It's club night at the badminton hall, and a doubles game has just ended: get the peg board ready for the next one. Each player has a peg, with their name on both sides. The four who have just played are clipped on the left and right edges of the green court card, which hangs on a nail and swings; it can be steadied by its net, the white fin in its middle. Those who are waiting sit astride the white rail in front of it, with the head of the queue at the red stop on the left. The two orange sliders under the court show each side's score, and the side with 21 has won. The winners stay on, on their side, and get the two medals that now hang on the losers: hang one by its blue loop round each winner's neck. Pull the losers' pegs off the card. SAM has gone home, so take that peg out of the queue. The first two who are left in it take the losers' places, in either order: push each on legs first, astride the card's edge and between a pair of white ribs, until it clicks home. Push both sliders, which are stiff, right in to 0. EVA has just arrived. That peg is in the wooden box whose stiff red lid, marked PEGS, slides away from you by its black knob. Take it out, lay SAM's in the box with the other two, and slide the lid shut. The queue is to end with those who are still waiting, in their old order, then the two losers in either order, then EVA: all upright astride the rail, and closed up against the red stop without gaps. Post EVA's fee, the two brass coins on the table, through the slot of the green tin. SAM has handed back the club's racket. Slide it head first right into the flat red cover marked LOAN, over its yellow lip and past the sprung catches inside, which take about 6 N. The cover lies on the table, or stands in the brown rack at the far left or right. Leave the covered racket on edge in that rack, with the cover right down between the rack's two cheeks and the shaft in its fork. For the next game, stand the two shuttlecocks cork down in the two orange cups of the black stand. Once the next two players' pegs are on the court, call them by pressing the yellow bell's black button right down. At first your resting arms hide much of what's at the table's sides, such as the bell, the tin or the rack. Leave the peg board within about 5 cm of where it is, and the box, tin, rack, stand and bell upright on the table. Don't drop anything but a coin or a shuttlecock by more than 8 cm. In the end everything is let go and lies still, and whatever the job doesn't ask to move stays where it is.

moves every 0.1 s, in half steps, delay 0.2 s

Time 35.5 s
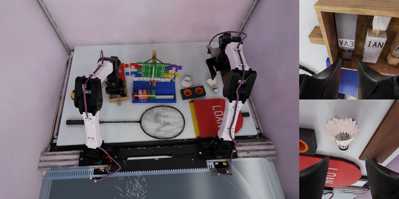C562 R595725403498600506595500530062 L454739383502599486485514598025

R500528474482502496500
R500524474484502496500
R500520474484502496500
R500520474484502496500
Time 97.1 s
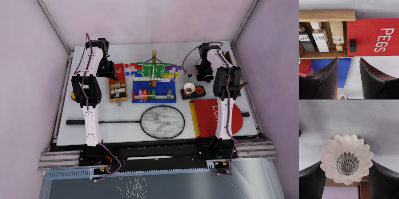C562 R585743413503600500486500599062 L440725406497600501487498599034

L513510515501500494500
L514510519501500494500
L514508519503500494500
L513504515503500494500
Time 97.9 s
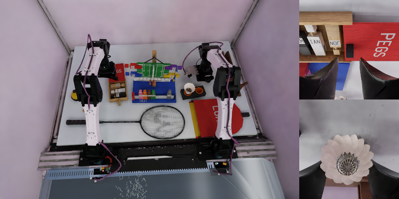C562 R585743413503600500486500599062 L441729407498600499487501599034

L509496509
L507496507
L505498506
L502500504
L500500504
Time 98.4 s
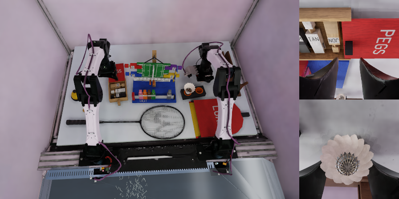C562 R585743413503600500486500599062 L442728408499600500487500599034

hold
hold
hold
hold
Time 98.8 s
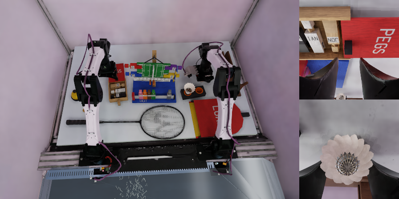C562 R585743413503600500486500599062 L442728408500600500487500599034

hold
L496510502500498502500
L495516507502496500500
L493522507
L494522503
L493528493
L493530487494498501500
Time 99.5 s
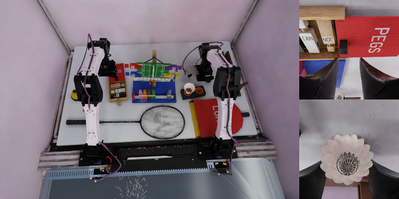C562 R585743413503600500486500599062 L442729411500600504486496599034

L492534483492498501500
L492530481492498501500
L493522485
L493518487
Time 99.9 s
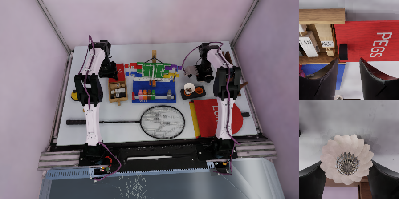C562 R585743413503600500486500599062 L442732410500600503486497599034

L493512489
L493508489
L493508487
L493508487
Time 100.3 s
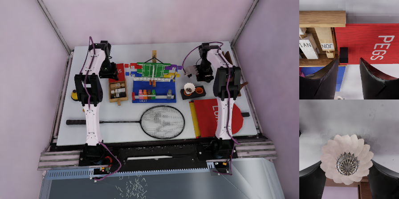C562 R585743413503600500486500599062 L442733410500600502485498599034

L495508486
L495502490
L496498496
L496492500
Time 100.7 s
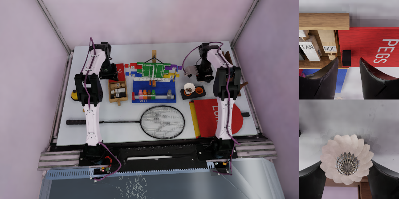C562 R585743413503600500486500599062 L442735408500600499485501599034

L496490502
L496490502
L498490502
L498490502
L500490502
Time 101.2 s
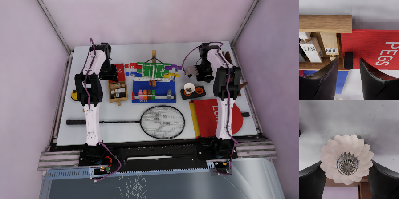C562 R585743413503600500486500599062 L442735408500600499485501599034

L500490502
L500490502
L500492502502500500466
L500492502502500500466
L500492502502500500476
L500494502502500500487
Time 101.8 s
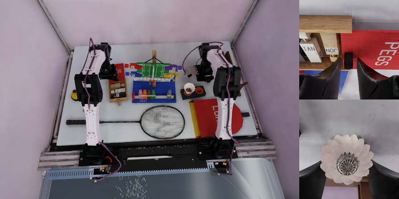C562 R585743413503600500486500599062 L442735408500600499485501599014

L500494502502500500487
L500494500502500500487
L500494502
L500494500
L493522489494498505490
L486552475487498507490
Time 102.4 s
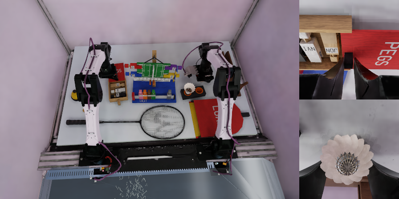C562 R585743413503600500486500599062 L442734409500600500485500599014

L485566449475500510490
L489570429463502509490
L488582417455504510490
L489594403447506511490
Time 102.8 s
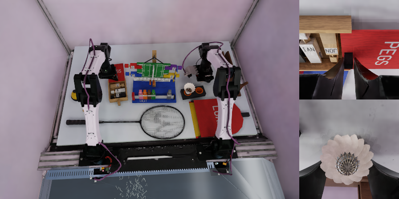C562 R585743413503600500486500599062 L442735408499600501485499599014

L492594372443506511490
L490594374443506511490
L489594379443504511490
L488592369441506512490
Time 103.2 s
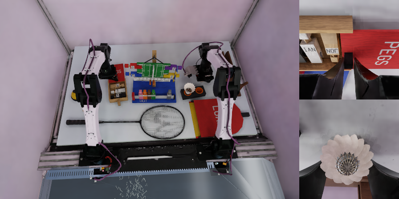C562 R585743413503600500486500599062 L442735404500600500485500599014

L488592373441506512490
L486594375441506512490
L486592389441506513490
L485592381441506513490
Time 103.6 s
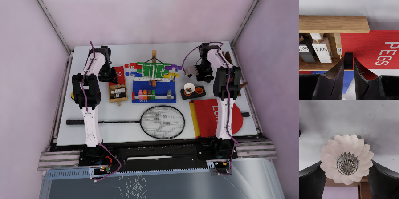C562 R585743413503600500486500599062 L443735402500600499485501599014

L485592381441506513490
L485592381441506513490
L486592387439506514490
L484592389439506514490
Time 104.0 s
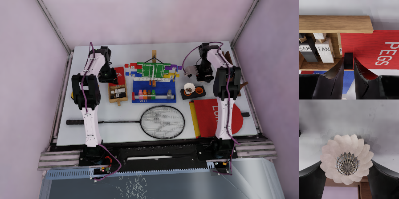C562 R585743413503600500486500599062 L443735401500600499485501599014

L484592389439506514490
L484592389439506514490
L484592389439506514490
L484592389439506514490
L484592389439506514490
L484592389439506514490
L484592389439506514490
L484592389439506514490
L484592389439506514490
L500500500500500500490
hold
L500504498
L501506494
L497526484490502505490
L489546473485500507490
L491556445473504509490
L490566419461506512490
L489578407453506512490
L488588393445506513490
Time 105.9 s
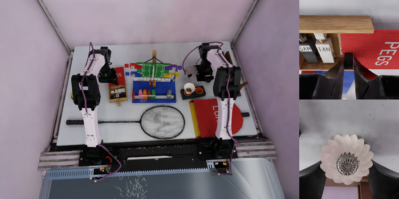C562 R585743413503600500486500599062 L443735400500600500485500599014

L487586365439508514490
L487586365439508514490
L486586369439506514490
L485586383441506513490
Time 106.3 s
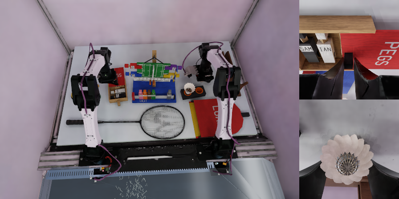C562 R585743413503600500486500599062 L443735398500600499485501599014

L487584359435508514490
L487584359435508514490
L487584363435508514490
L484584375437508514490
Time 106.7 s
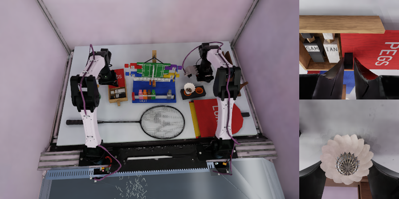C562 R585743413503600500486500599062 L443735395500600499486501599014

L485584379437508514490
L485584379437506514490
L485584379437508514490
L485584379439506514490
L485584379437506514490
L485584379437506514490
L483584383439508514490
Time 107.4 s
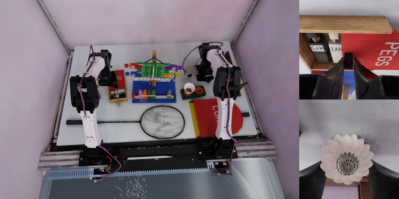C562 R585743413503600500486500599062 L443735395500600498486502599014

L483584383439508514490
L483584381439506514490
L483584381439506514490
L500500500500500500490
hold
L500504498
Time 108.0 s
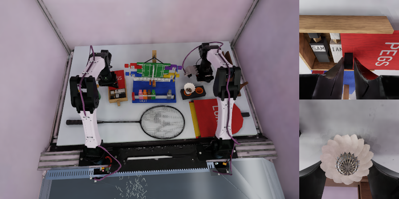C562 R585743413503600500486500599062 L443735394500600498486502599014

L502506496
L503506494
L503506494
L497524484490502505490
L490542475487500507490
L487552449475502508490
L487560423461504512490
L487570407453506512490
L484580391445506513490
L485578361439506514490
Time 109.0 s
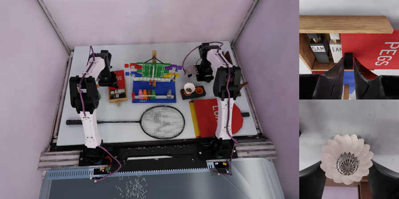C562 R585743413503600500486500599062 L443735394500600499486501599014

L485576363439506514490
L486576367439506514490
L486574351435508514490
L485574355435508514490
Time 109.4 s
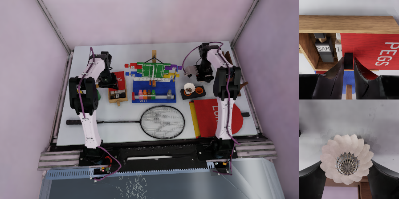C562 R585743413503600500486500599062 L444735391500600498486502599014

L485574357435508514490
L482574373437508514490
L484574367435508512490
L484574367435508512490
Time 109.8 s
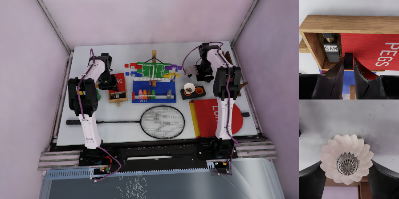C562 R585743413503600500486500599062 L444735389499600497486503599014

L482572367435508514490
L482572371437508514490
L482572373437508514490
L482572373437508514490
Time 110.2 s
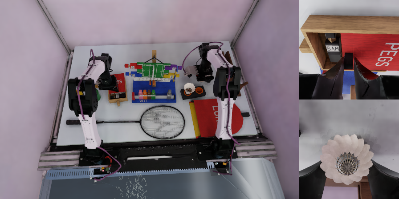C562 R585743413503600500486500599062 L444735388499600497486503599015

L482574375437508514490
L482572375437508514490
L482572375437508514490
L482572375437508514490
L482572375437508514490
L482572375437508514490
L482572375437508514490
L482572375437508514490
L500500500500500500490
hold
L500504496
L499506494
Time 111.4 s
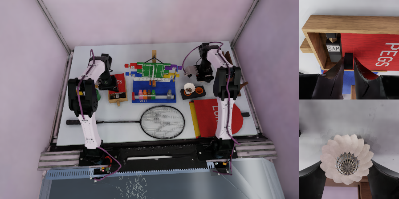C562 R585743413503600500486500599062 L444735388499600497486503599014

L499508494
L499508494
L501508494
L493530472486502505490
L484550453475502508490
L478570432465502513490
L478570432465502513490
